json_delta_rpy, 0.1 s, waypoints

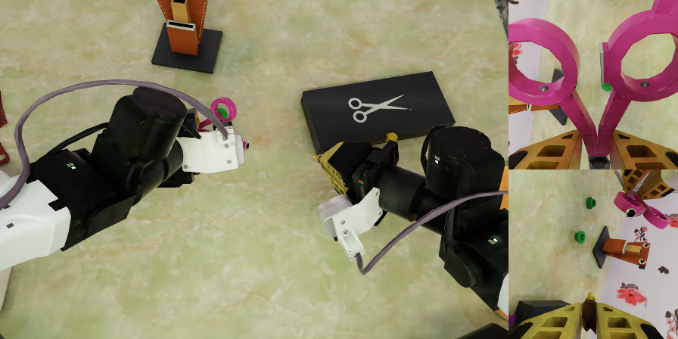R 268 -125 159, 58 69 -43, 31 31 90, 8. L 325 65 145, 70 -33 -63, -70 -15 -70, 18. Camera 2 3 707, 42 -4 -91, -2 -100 4

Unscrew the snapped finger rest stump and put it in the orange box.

{"right": {"position": {"x": -7.7, "y": -43.4, "z": -19.8}, "rotation": {"roll": -3.8, "pitch": 12.1, "yaw": -11.7}, "grip": 0.00}, "left": {"position": {"x": -28.0, "y": 8.0, "z": -18.6}, "rotation": {"roll": 8.3, "pitch": 10.9, "yaw": 3.0}, "grip": 0.00}}
